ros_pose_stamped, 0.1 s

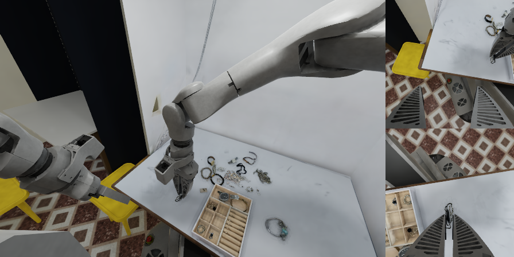R 130 57 59, 0 1 -100, 61 79 1, 15. L 62 274 145, 38 -14 -91, -35 -94 0, 119. Base. Camera -236 23 577, 85 0 -53, 1 -100 2
right_pose: {position: {x: 0.1301, y: 0.0569, z: 0.0587}, orientation: {x: -0.325, y: -0.946, z: -0.003, w: 0.001}}
right_gripper: {position: 0.0154}
left_pose: {position: {x: 0.0624, y: 0.2741, z: 0.1451}, orientation: {x: 0.962, y: -0.176, z: 0.206, w: 0.037}}
left_gripper: {position: 0.1187}
base: {forward: 0.0000, left: 0.0000, turn_left: 0.000}

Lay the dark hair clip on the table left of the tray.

right_pose: {position: {x: 0.1284, y: 0.0574, z: 0.0448}, orientation: {x: -0.325, y: -0.946, z: -0.003, w: 0.001}}
right_gripper: {position: 0.0100}
left_pose: {position: {x: 0.0624, y: 0.2741, z: 0.1451}, orientation: {x: 0.962, y: -0.176, z: 0.205, w: 0.037}}
base: {forward: 0.0003, left: 0.0000, turn_left: 0.000}
